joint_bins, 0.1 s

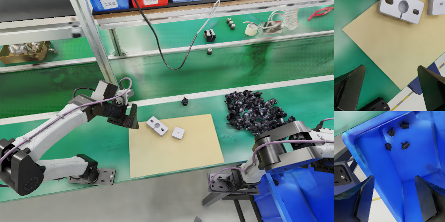R joints -84 84 69 -70 -19 -73, 51 -562 138, 34 -5 -94, -16 -99 -1, 67. L joints -25 65 50 -44 17 -11, 203 152 140, 32 -48 -82, -39 -85 35, 86. Camera -182 -41 840, 55 4 -83, 5 -100 -1

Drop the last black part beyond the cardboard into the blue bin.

132 129 128 130 130 131 199 128 128 128 128 128 128 255
